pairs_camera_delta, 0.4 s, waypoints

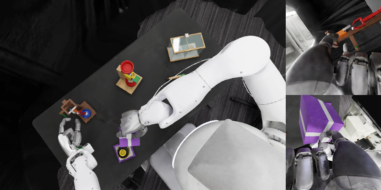R -61 181 747, -10 52 85, 98 20 -1, 22, tips -43 -81 197, -42 -110 197, -22 -77 98, -3 -78 93, 16 -85 82. L -335 121 810, 16 -89 43, -98 -7 20, 27, tips -48 74 197, -48 108 195, -28 75 100, -8 77 94, 9 86 86. Camera 996, 0 -19 -98

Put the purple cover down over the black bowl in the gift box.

R: position x=-39 y=+89 z=+14 rotation rx=-0.4 ry=-2.9 rz=-14.5 grip=-15 thumb thumb_x=+0 thumb_y=+0 thumb_z=+0 index index_x=+0 index_y=+0 index_z=+0 ring ring_x=+0 ring_y=+0 ring_z=+0 | L: position x=+0 y=+0 z=+0 grip=+2 thumb thumb_x=+0 thumb_y=+0 thumb_z=+0 index index_x=+0 index_y=+0 index_z=+0 ring ring_x=+0 ring_y=+0 ring_z=+0
